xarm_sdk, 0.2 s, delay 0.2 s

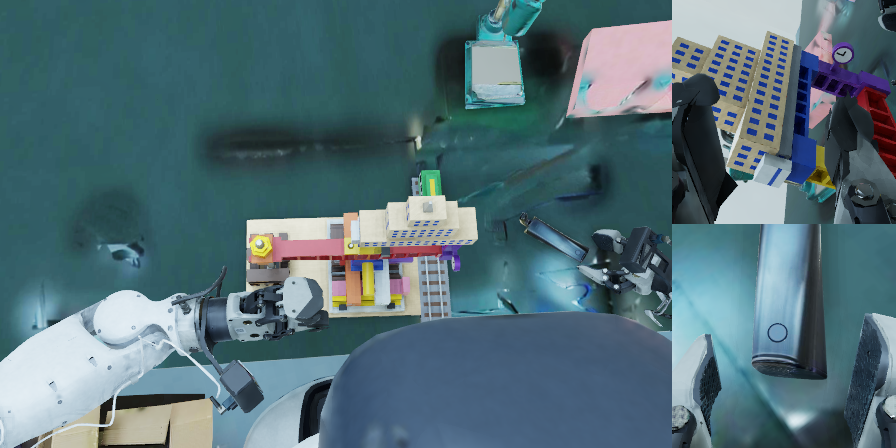R 356 -414 32, 48 73 -49, 83 -56 -2, 59. L 261 68 289, 1 -100 9, -37 -9 -93, 43. Camera 170 52 1050, 26 -2 -97, -7 -100 0
right.set_servo_cartesian([356.1, -413.8, 31.7, -177.5, -60.6, 53.5])
right.set_gripper_position(415)
left.set_servo_cartesian([260.6, 68.5, 289.2, -84.2, -21.4, 178.7])
left.set_gripper_position(302)

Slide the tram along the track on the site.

right.set_servo_cartesian([390.2, -378.5, 49.1, -165.1, -56.6, 35.0])
right.set_gripper_position(416)
left.set_servo_cartesian([260.6, 68.4, 289.1, -84.2, -21.4, 178.7])
left.set_gripper_position(304)
